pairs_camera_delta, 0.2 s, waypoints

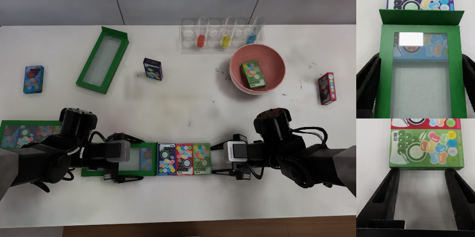R 97 108 604, -79 20 58, -2 -95 30, 52. L -101 106 603, 80 17 58, 1 95 -30, 87. Camera 622, 0 -31 -95

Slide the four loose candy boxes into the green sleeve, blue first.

R: position x=-9 y=-1 z=+0 rotation rx=+0.3 ry=-0.3 rz=-0.2 grip=-1 | L: grip=-2
